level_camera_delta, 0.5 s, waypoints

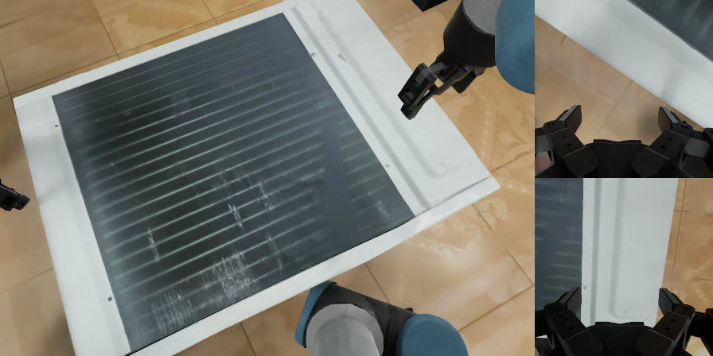R 237 431 297, -1 100 -1, 87 1 49, 85. L -411 514 193, 1 100 4, 85 1 -53, 85. Camera 834, 0 93 38, 100 0 0

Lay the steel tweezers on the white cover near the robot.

done
